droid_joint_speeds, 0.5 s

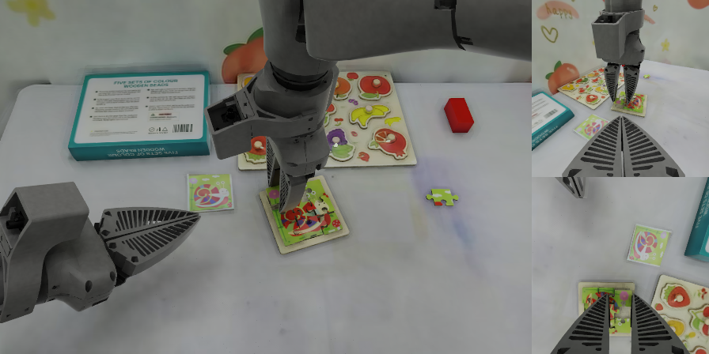R joints 9 -1 -124 -53 38 -26 61, 579 -6 36, 1 1 -100, 96 28 1, 36. L joints 95 34 -5 -117 -11 33 -56, 503 115 99, 47 -74 -48, -84 -54 0, 0. Camera 256 45 584, 54 -5 -84, -4 -100 3

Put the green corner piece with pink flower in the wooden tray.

[-0.02, 0.00, 0.00, 0.01, 0.01, -0.02, -0.03, 0.72, 0.00, 0.00, 0.00, 0.00, 0.00, 0.00, 0.00, 1.00]
